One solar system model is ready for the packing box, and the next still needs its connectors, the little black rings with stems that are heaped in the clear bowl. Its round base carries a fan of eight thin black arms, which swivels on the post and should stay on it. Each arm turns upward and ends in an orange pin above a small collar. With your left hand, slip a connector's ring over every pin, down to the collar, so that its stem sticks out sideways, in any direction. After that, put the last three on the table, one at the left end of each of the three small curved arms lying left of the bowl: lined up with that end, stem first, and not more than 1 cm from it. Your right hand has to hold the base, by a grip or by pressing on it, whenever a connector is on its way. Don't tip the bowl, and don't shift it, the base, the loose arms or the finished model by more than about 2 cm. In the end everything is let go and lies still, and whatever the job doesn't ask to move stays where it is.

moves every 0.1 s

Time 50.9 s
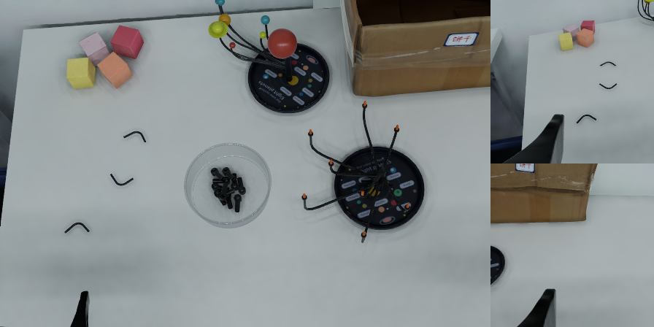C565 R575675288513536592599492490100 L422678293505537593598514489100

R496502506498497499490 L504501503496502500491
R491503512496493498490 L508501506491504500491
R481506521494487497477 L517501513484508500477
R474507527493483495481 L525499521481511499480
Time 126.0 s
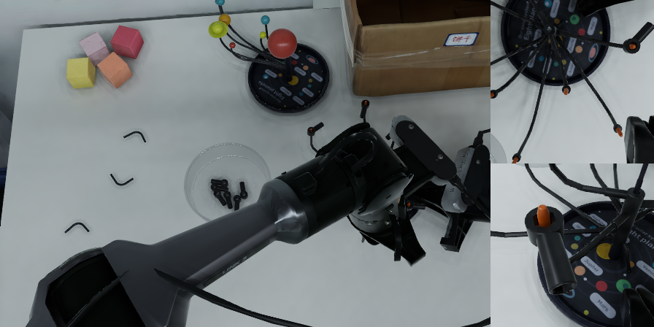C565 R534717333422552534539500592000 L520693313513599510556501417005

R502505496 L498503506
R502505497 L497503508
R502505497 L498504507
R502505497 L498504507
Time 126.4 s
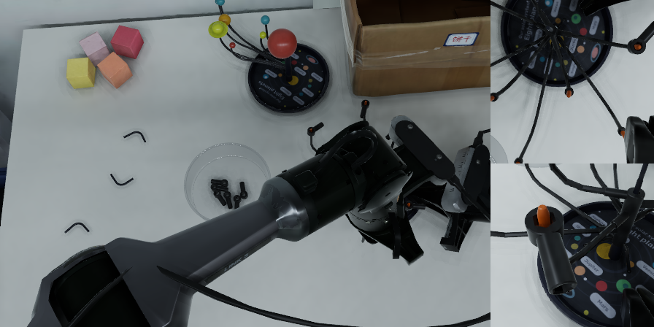C565 R534717333422552534539500592000 L520694314512599509556501417005

R503506497498500498500 L498504506
R503505497 L499504505
R502505497 L500503504
R502505496 L500502504
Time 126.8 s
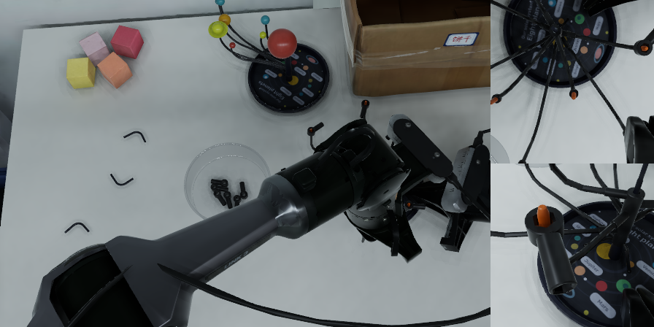C565 R534717333422552534539500592000 L519694314512599509556501417005

R502505497 L499502503
R502505497 L499502503
R502505497 L499502503
R502505497 L500501502
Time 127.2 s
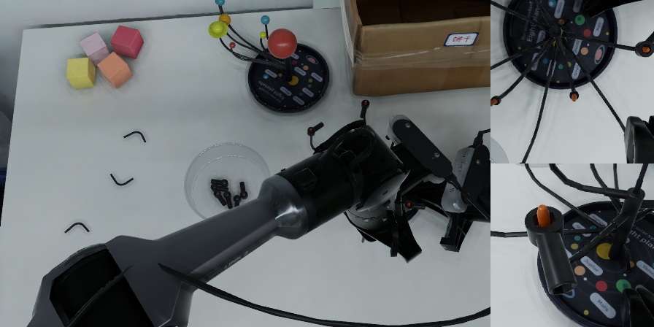C565 R534717333422552534539500592000 L519695315513599510556501417005

R502505497
R502506497
R503505497
R503505497
R502506497
R502506496 L500502499
R502505496 L500503499
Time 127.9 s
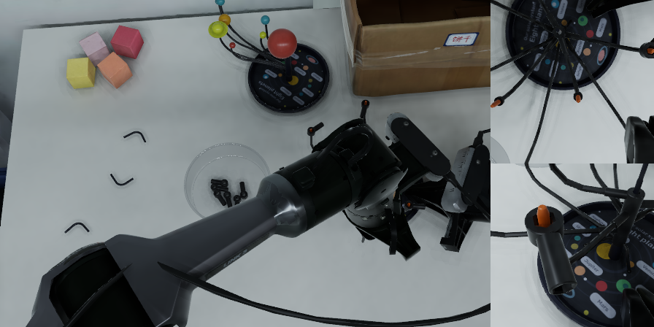C565 R534717333422552534539500592000 L519695315513599510556501417005

R502505497 L501504499
R502506497 L501504499
R502506497 L501505499
R502505497 L501505499
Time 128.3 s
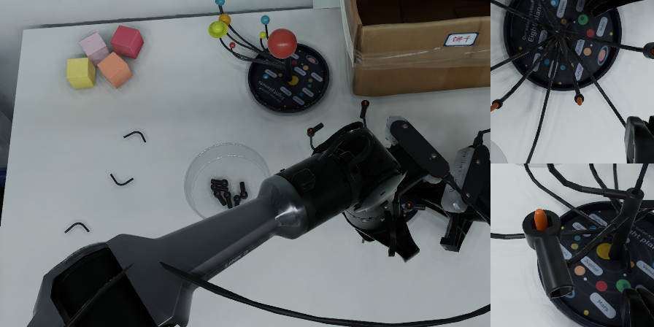C565 R534717333422552534539500592000 L519697315513599510556501417005

R503505497 L501505499
R503506497 L501505500
R502506497 L500506499
R502505497 L500506499
R502505497 L500500500
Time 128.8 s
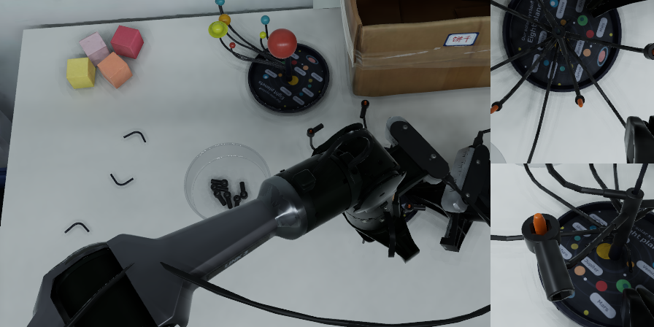C565 R534717333422552534539500592000 L519697315513599510556501417005

R502506497
R502506497
R502506497
R502505497 L500502500
R503505497 L500504500
R503505497 L500506500
R502505497 L500507500
R502505496 L500506500
R502505496 L500506500
R502505497 L500506500
R502505497 L500507500
R502505497 L500506499
R502506497 L499506500
R502506497 L499506500
R502505497 L499506499
R503505497 L499503499
R503505497 L499500499
R502506497 L499494499
R502505497 L500489499500500500496
R502505496 L501487496
R502505497 L503484494
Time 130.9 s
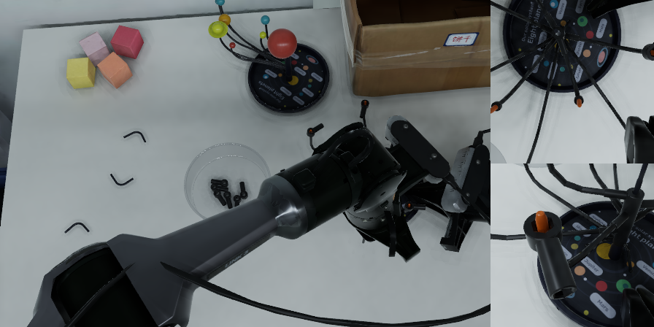C565 R534717333422552534539500592000 L519697315513599510556501417005

R502506497 L504485493
R502506497 L504486493500500500496
R503506497 L503488494
R502506497 L501489496
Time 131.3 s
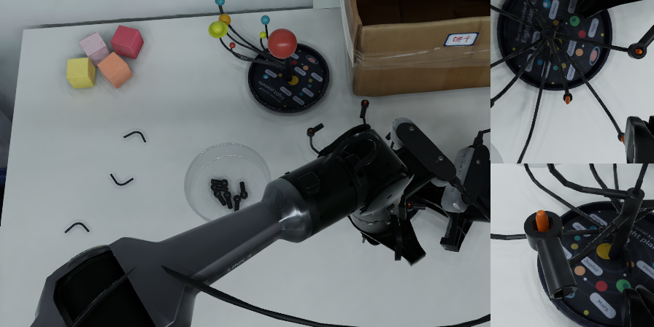C565 R534717333422552534539500592000 L520695313513599509556500417005

R502506497 L501490498
R502506496 L500490499
R502506497 L500490499
R502506497 L500491498
R502506497 L501492499
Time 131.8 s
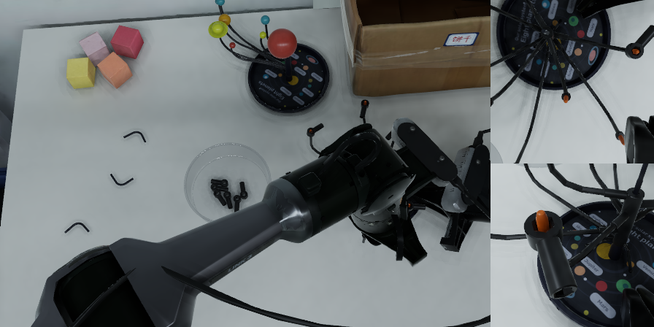C565 R534717333422552534539500592000 L521695313513599509556500417005

R503507497 L501493499
R503507497 L501493500
R502507497 L500495500
R502507496 L500497501
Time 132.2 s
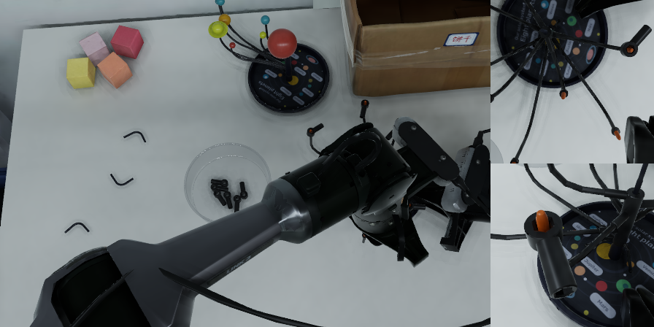C565 R534717333422552534539500592000 L521693313513599509556500417005

R502507496
R502506497
R502506497498500498500
R502507497498500498500 L498502502
R502507497 L496503504
R502506497 L495504505
R503506497 L495505506
R503506497498500498500 L495506506
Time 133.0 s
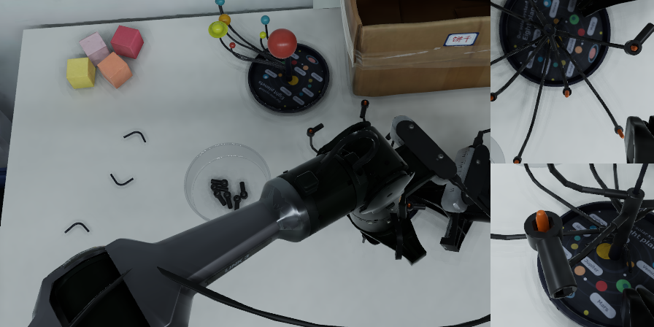C565 R534717333422552534539500592000 L520694313513599509557500418005

R502506497 L497506505
R502506497 L498507504
R502506497 L499507504
R503506497 L500506503
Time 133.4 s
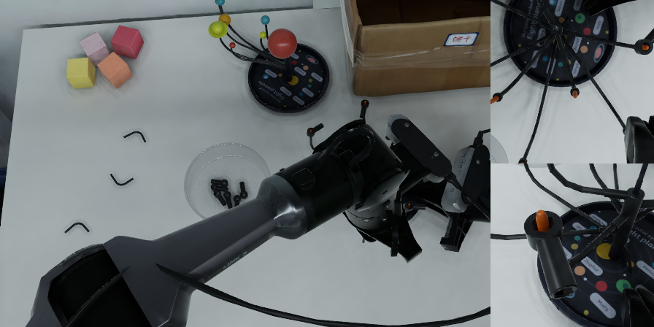C565 R534717333422552534539500592000 L519694314513599509557500418005

R503506497 L500505503
R502506497 L499505502
R502506496 L499505502
R502506497 L499505502
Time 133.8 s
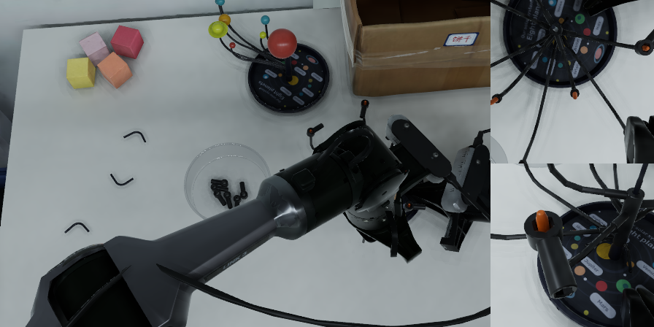C565 R534717333422552534539500592000 L519695314513599509557500418005

R502506497 L500504502
R502506496 L500503501
R502506496 L500502501
R502506497 L499502500
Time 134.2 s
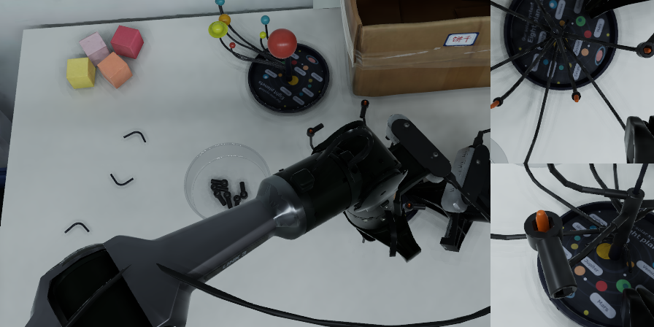C565 R534717333422552534539500592000 L519695315514599510556501417005

R502506497
R502506497
R502505497
R503506497
R503506497 L501502499
R502505497 L501503499
R502505496 L500505499
R502505497 L500506499
R502506497 L500507500
R502505497 L500507500
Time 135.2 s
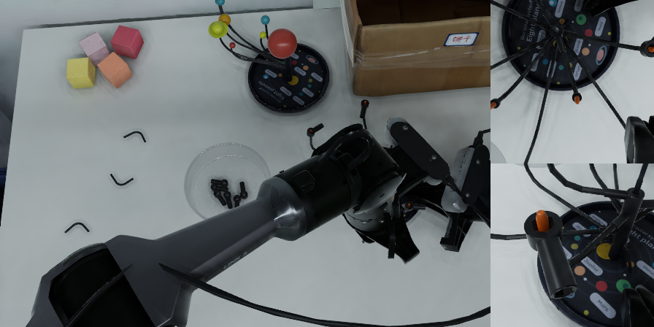C565 R534717333422552534539500592000 L519697315513599510556501417005

R502505497 L500507500
R503505497 L500507500
R503505497 L501506501
R502505497 L500500500
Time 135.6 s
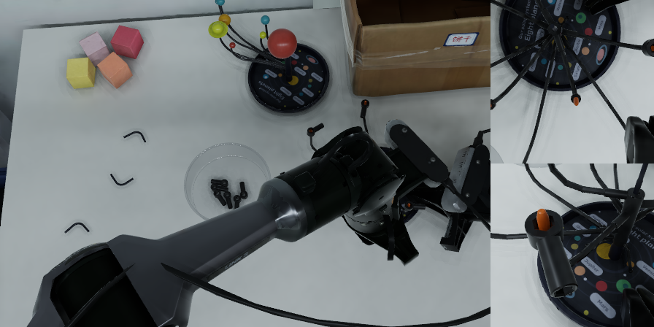C565 R534717333422552534539500592000 L519698315513599509556500417005

R502505496 L500500500
R502505496
R502506497
R502506496 L500499500500500500514
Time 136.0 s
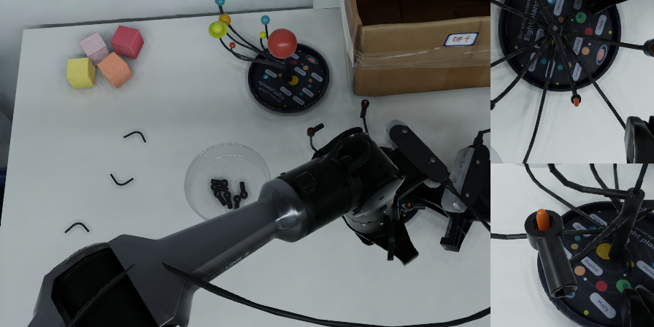C565 R534717333422552534539500592000 L519698315513599509556500417005

R502505497 L500499500500500500510
R502505497 L500491500500500500506
R502506497 L500484500
R503506497 L490477504500495499500
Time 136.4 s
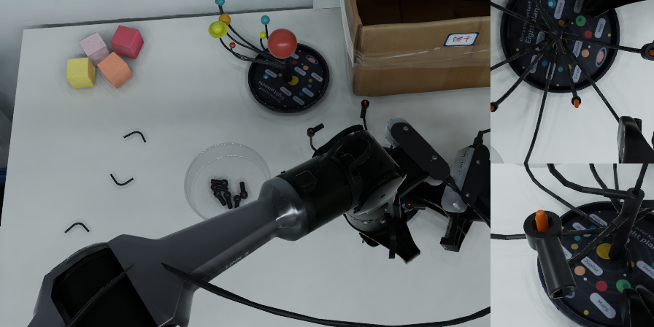C565 R534717333422552534539500592000 L519697315514599510556500417015

R503506497 L480473508501489498500
R502506497 L462477516500477498500
R502506496 L448485523500466498500
R502506496 L439496528500457498495
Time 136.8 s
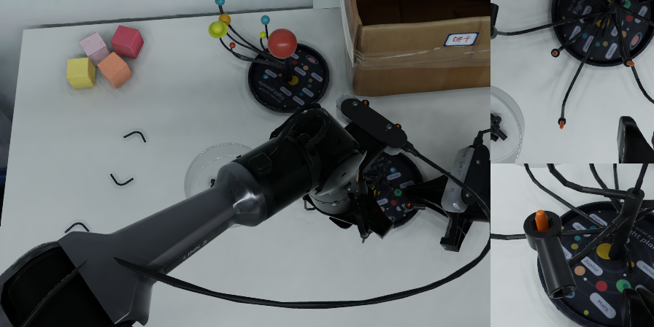C565 R534717333422552534539500592000 L510691318513599511572499431015

R502506497 L437503530500452497495
R502506497 L438511530500450497500
R502506497 L440516530501449497500
R502506497 L449524526500454499500
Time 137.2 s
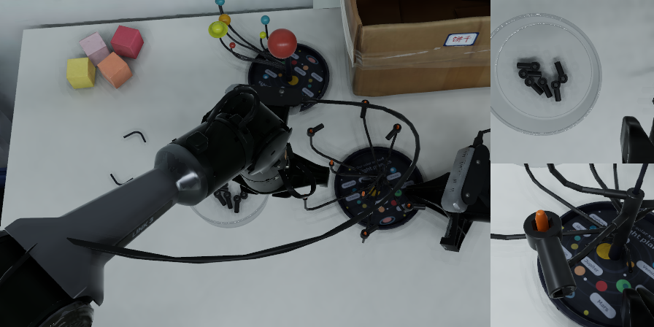C565 R534717333422552534539500592000 L487696330504599516599498487011

R502506497 L456530522500460500500
R503506497 L470532515499471501500
R503506497 L480536509497480502500
R502506497 L490528505497488502500
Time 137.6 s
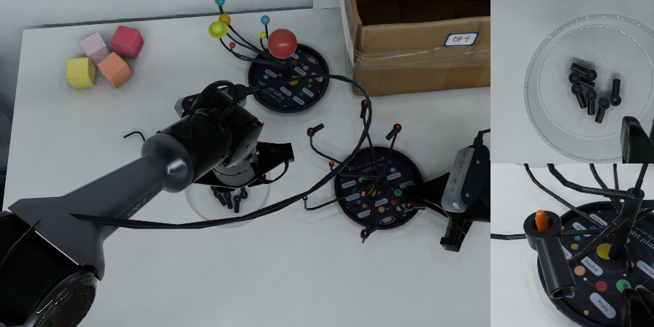C565 R534717333422552534539500592000 L477706335497599515598500520011

R502506496 L495521502498493502500
R502506496 L498511502499497501500
R502506497 L499504502
R502506497 L500501502
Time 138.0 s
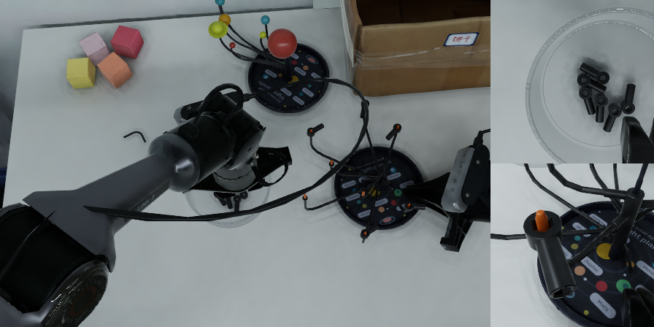C565 R534717333422552534539500592000 L476710335495599513597502524011

R502506497
R503506497
R503506497
R502506497
R502506496
R502506496
R502506497
R502506497
R502506497
R502506497 L500503503501502500500
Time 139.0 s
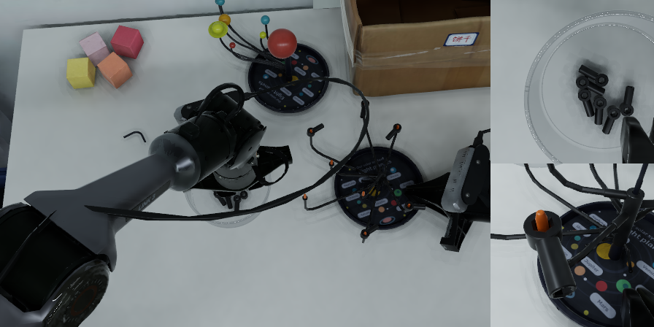C565 R534717333422552534539500592000 L476710335495599513597501524011

R502506497 L500506506501504501500
R503506497 L500509507500506501500
R503506497 L499510507500507501500
R502506497 L499510506500507500500
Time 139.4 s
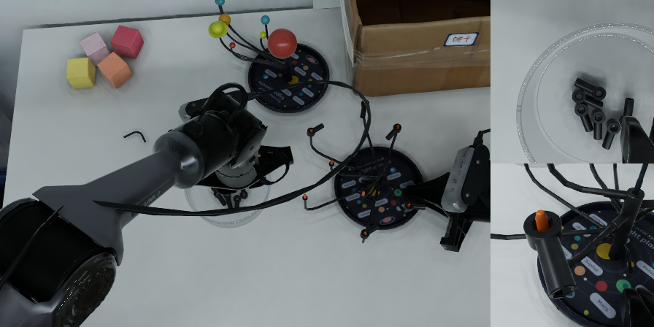C565 R534717333422552534539500592000 L476713337495599514598502519011

R502506496 L500509505500505500500
R502506496 L500511503500503500500
R502506497 L501513501
R502506497 L500509500
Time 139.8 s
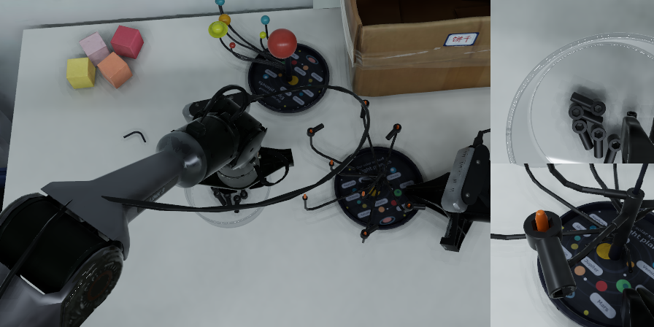C565 R534717333422552534539500592000 L476716338496599514599501516011

R502506497 L500505499
R503507497 L499502498
R503506497 L498502498
R502506497 L498502498
R502506496 L498502498
R502506496 L498502498
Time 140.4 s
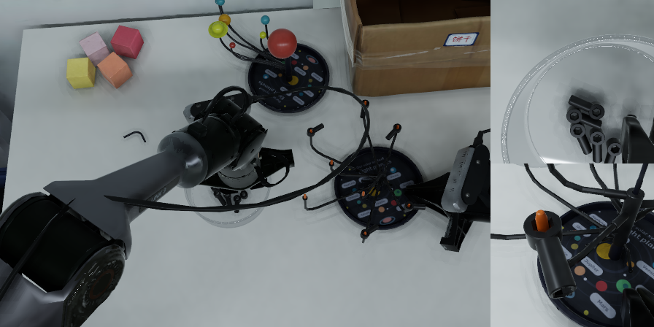C565 R534717333422552534539500592000 L477717339496599515599501516011

R502506497 L499501498
R502506497
R502506497
R502506497
R502506497 L499503499
R502506497 L498505499
R503506497 L499506499
